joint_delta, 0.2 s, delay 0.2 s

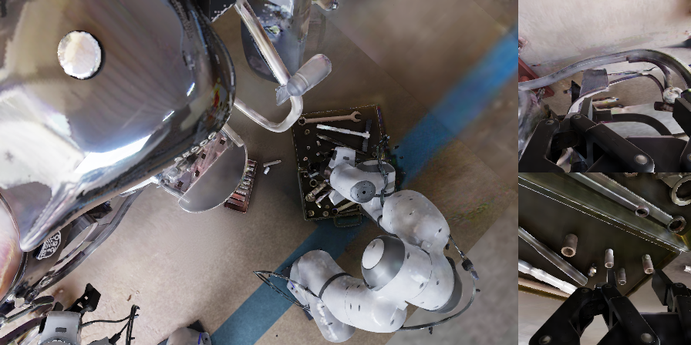R joints -100 18 44 -145 -124 193 62, 357 -487 58, 46 1 -89, -7 100 -3, 46. L joints 4 -62 8 -160 3 126 6, 348 323 367, 47 1 -88, -2 100 0, 88. Camera 314 -201 1399, 8 -6 -100, -50 -87 1

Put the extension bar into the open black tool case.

R721500365591344594546501 L500500500500500500500501
